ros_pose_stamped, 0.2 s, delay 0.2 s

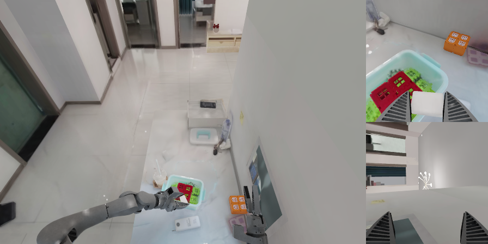R 320 -255 467, 91 -2 41, -41 1 91, 119. L 393 46 175, 30 -60 -74, -89 -45 0, 59. Camera -51 38 1292, 70 0 -72, -3 -100 -2
right_pose: {position: {x: 0.3200, y: -0.2553, z: 0.4668}, orientation: {x: 0.389, y: 0.379, z: 0.588, w: 0.600}}
right_gripper: {position: 0.1192}
left_pose: {position: {x: 0.3933, y: 0.0459, z: 0.1747}, orientation: {x: 0.795, y: -0.489, z: 0.306, w: 0.189}}
left_gripper: {position: 0.0593}

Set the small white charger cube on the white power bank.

right_pose: {position: {x: 0.3200, y: -0.2551, z: 0.4668}, orientation: {x: 0.388, y: 0.378, z: 0.588, w: 0.600}}
left_pose: {position: {x: 0.3459, y: 0.0368, z: 0.1688}, orientation: {x: 0.759, y: -0.545, z: 0.289, w: 0.209}}
left_gripper: {position: 0.0540}
